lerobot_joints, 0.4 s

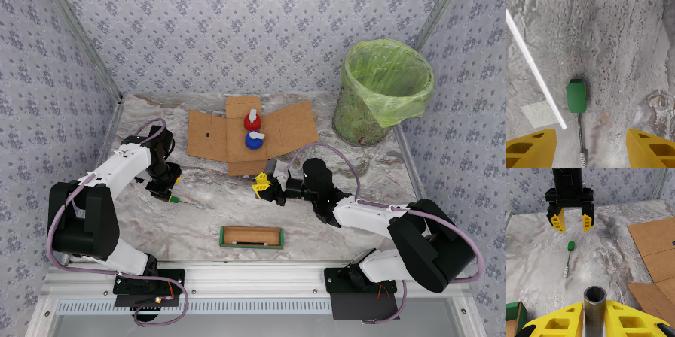R joints 35 81 27 36 -38 -10, 243 -10 151, 26 93 -24, 96 -27 -1, 13. L joints -8 91 61 -58 1 -80, 271 268 65, 2 -1 -100, 96 -29 2, 47. Camera -112 -1 853, 50 0 -87, 0 -100 -1
{"right_j1.pos": 34.8, "right_j2.pos": 81.0, "right_j3.pos": 27.3, "right_j4.pos": 36.3, "right_j5.pos": -38.0, "right_j6.pos": -10.0, "right_grip.pos": 14, "left_j1.pos": -7.5, "left_j2.pos": 91.2, "left_j3.pos": 60.9, "left_j4.pos": -58.4, "left_j5.pos": 1.0, "left_j6.pos": -80.2, "left_grip.pos": 51}

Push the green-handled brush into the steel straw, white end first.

{"right_j1.pos": 34.8, "right_j2.pos": 81.0, "right_j3.pos": 27.3, "right_j4.pos": 36.3, "right_j5.pos": -38.0, "right_j6.pos": -10.0, "right_grip.pos": 0, "left_j1.pos": -7.7, "left_j2.pos": 91.0, "left_j3.pos": 60.8, "left_j4.pos": -60.8, "left_j5.pos": 0.2, "left_j6.pos": -81.3, "left_grip.pos": 50}
